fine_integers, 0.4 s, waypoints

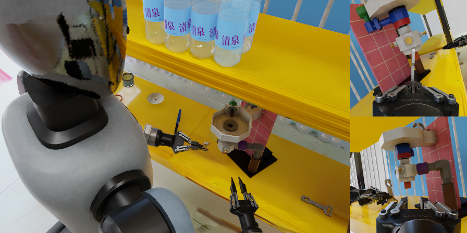R 418 -82 85, 50 86 9, 86 -48 -14, 26. L 430 104 70, 68 -73 -11, -70 -60 -39, 6. Camera -61 -361 924, 42 56 -71, 80 -60 0
41762,-8199,8509,-15236,-7356,-15381,2557,43006,10410,6967,17674,-12376,18858,567

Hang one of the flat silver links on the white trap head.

41710,-8173,8460,-15247,-7346,-15361,2628,49781,9820,9428,17017,-8819,17702,0
